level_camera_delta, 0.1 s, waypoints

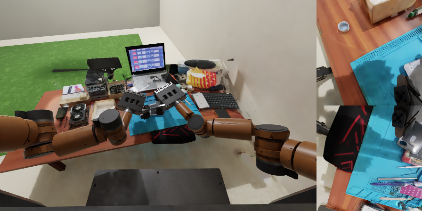R 25 647 592, -2 100 4, -14 4 -99, 89, tips -94 -64 157, -131 -157 152, -107 -178 151, -37 -90 43, -19 -109 35. L -117 668 570, 0 100 4, -45 -3 89, 88, tips -94 66 155, -131 159 151, -106 177 150, -37 90 42, -18 109 35. Base. Camera 711, 0 73 68, 100 0 0

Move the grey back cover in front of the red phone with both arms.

R500501502499500500499t500500500i500500500m501501500r499500499l500500500 L499501502500501501499t500500500i500500500m500500500r499500499l500500499 B500500500
